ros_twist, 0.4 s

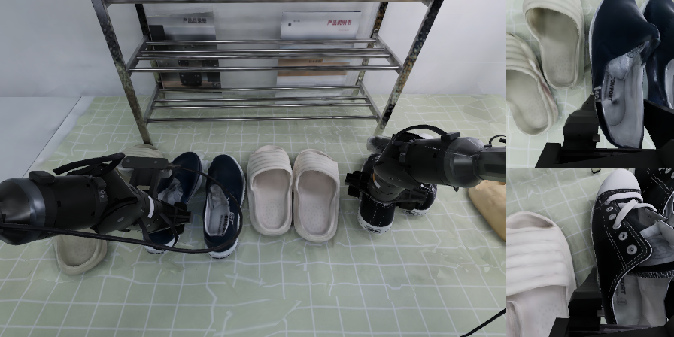R 365 -247 44, 34 -27 -90, -42 -90 11, 69. L 298 199 64, 43 1 -90, -5 -100 -3, 67. Camera 9 26 518, 68 0 -73, 0 -100 0

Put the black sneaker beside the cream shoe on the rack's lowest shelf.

right_twist: {linear: {x: 0.004, y: 0.072, z: 0.095}, angular: {x: -0.08, y: 0.03, z: 0.38}}
right_gripper: {position: 0.029}
left_twist: {linear: {x: 0.080, y: 0.026, z: 0.149}, angular: {x: -0.01, y: -0.04, z: 0.01}}
left_gripper: {position: 0.026}
